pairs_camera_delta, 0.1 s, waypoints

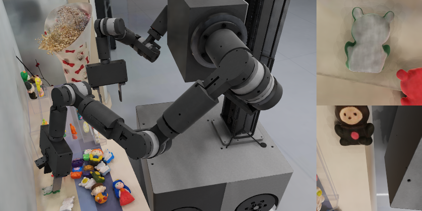R -199 -24 1228, 7 92 39, 95 -19 26, 75. L -343 235 945, -24 86 45, -57 -50 65, 75. Base. Head 0 55. Camera 829, 0 -79 -62

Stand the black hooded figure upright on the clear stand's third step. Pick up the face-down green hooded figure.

R: position x=-1 y=+12 z=+4 rotation rx=+0.5 ry=+0.1 rz=+0.4 grip=-3 | L: position x=-2 y=+3 z=+1 rotation rx=-0.2 ry=-0.2 rz=-0.2 grip=-4 | base forward=+0 left=+0 turn_left=+0.1 | head pan=+0.0 tilt=-0.1
